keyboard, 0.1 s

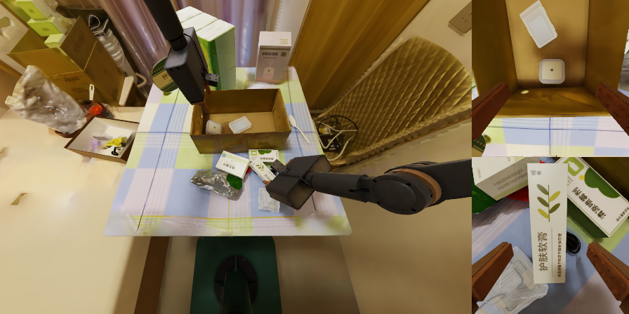R 123 423 122, -31 89 34, 73 -1 68, 62. L -91 306 337, 20 98 1, -1 1 -100, 72. Base. Head 0 66. Camera 494, 0 91 41, 100 0 0

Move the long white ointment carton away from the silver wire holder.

R> a1 f1 w1 x13
